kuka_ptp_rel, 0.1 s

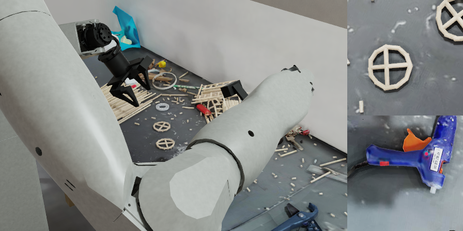R joints -13 -56 24 101 -1 -9 81, 474 -280 159, -8 56 -82, 99 15 1, 46. L joints -4 30 -24 -121 -34 54 55, 454 98 124, 44 -32 -84, -85 -45 -28, 74. Camera -136 -877 703, 51 70 -49, 81 -59 0

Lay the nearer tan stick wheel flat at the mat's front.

R: PTP_REL {A1 -0.64, A2 -0.81, A3 1.34, A4 -0.01, A5 -0.68, A6 0.12, A7 -0.78}
R: GRIP(46.2)
L: PTP_REL {A1 3.32, A2 0.99, A3 -2.97, A4 1.23, A5 -1.29, A6 -0.06, A7 3.59}
L: GRIP(74.7)
